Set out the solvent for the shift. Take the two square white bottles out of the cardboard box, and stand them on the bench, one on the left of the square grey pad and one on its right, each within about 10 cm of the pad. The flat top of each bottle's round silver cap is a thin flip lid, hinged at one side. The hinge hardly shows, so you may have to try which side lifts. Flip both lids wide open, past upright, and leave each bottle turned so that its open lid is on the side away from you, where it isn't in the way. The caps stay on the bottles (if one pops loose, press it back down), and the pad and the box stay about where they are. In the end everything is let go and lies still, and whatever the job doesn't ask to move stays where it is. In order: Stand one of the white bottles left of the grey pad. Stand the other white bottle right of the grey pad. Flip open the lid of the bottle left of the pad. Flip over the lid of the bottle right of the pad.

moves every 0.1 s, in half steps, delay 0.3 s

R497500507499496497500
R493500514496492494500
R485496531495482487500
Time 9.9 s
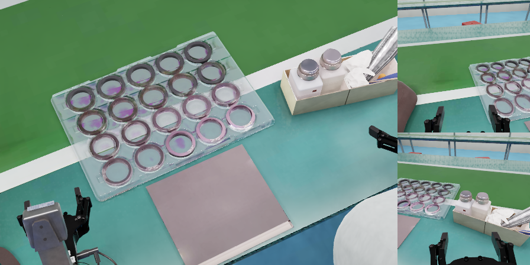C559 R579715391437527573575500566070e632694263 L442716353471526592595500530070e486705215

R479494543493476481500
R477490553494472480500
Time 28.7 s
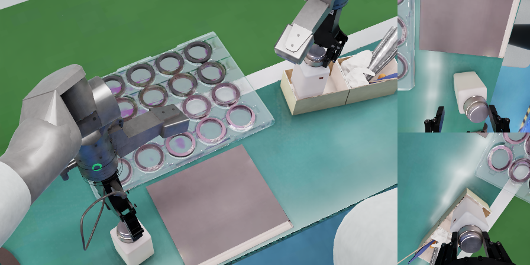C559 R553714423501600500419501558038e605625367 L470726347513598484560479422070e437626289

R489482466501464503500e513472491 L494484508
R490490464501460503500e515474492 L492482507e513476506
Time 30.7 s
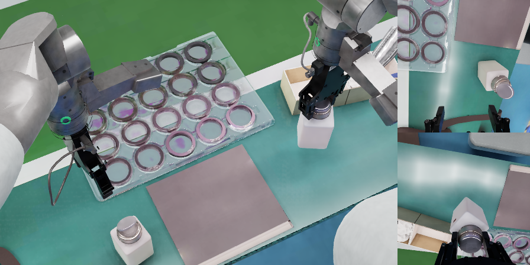C559 R550712392501600501421501439038e619620363 L458712359508599489561487422070e442616291

R491516467499464502500 L486466491509500509500
R490524455497458501500 L487466494506500505500
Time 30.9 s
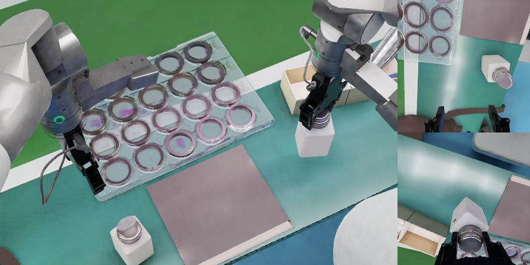C559 R550714388500600501428501430038e619622364 L456706359504600495561494421070e441612286

R491528454497460501500e493496501 L494476495
R492516470500476500500 L495488496
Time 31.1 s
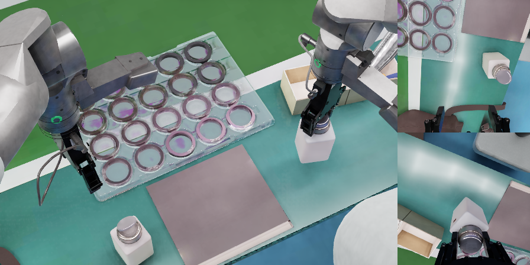C559 R550715386501600501435501424038e620624364 L455703358501600498561497421070e440610284

R494512480500482500500 L496496498
R493514486502482501500
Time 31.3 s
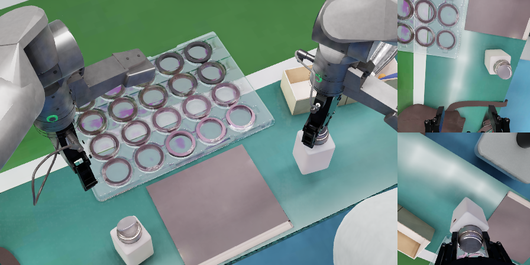C559 R549718382500600500447500415038e620626364 L454700357500600500561500421070e439608281

R495520478497482501500
R495512482497490501500
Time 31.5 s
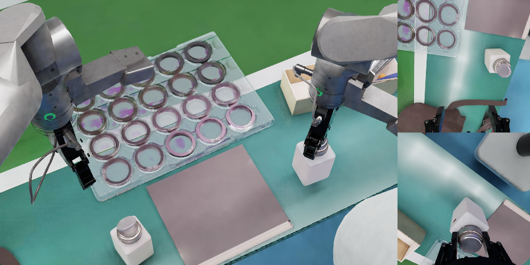C559 R549720380500600500453500412038e620625364 L453699357500600500561500421070e439608281

R496510489500494500500
R494510493e484478501
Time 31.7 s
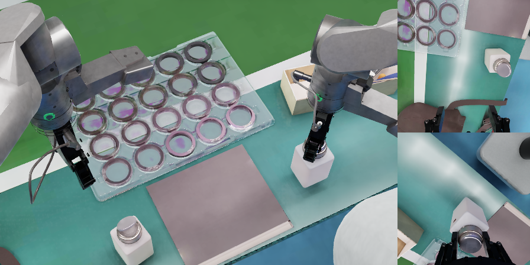C559 R549722379500600501459501409038e619626364 L453699357500600500561500421070e439608281

R493512492e479472501
R496508498503494499500
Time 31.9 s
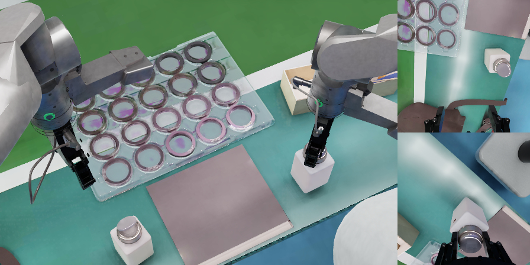C559 R549724378500600500461500408038e619626365 L453699357500600500561500421070e439608281

R496504498
R495504496
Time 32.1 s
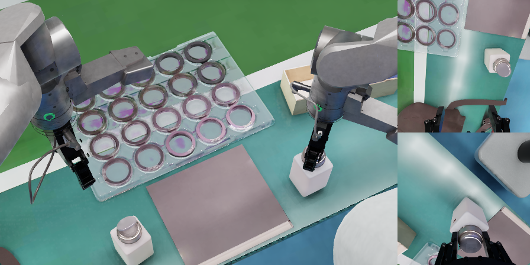C559 R549726377500600500461499408038e618625365 L453699357500600500561500421070e439608281

R494506493e483480499
R494504495e483480499
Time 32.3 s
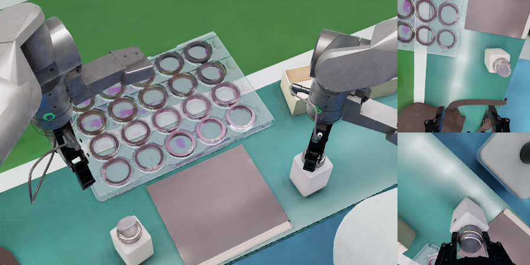C559 R549727377500600501463501407038e617624365 L453699357500600500561500421070e439608281

R497496501
R496498498
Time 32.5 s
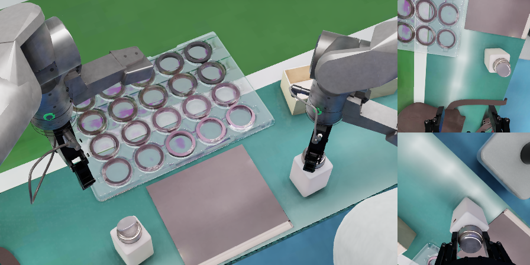C559 R549727377500600500463500407038e616623365 L453699357500600500561500421070e439608281

R496498498
R496496498
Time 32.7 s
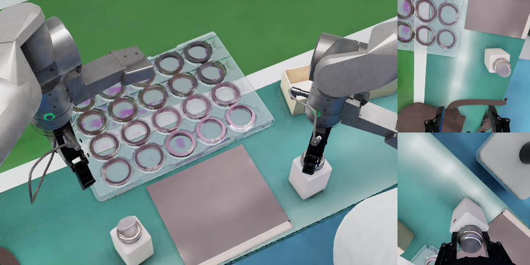C559 R549728377500600500463500407038e615622365 L453699357500600500561500421070e439608281

R496496498
R496498498
R496498498
R496498498
R496498498
R496496498
R496496498
R496498498
R496496498500500500532 L510508494498500499500
R496496498500500500532 L518516486495500496500
R496494498493486501524 L534530479493502492500
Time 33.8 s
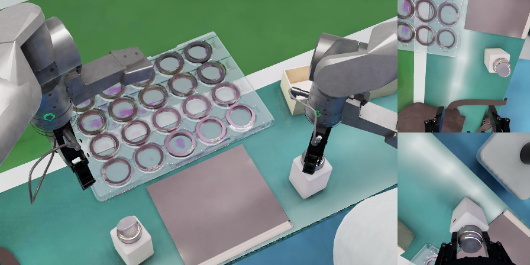C559 R549728377500600501463501407038e615621365 L453699357500600500561500421070e439608281

R499494497488474503507 L544538472489502490500
R499496497485474504500e491492500 L549544468486502491500
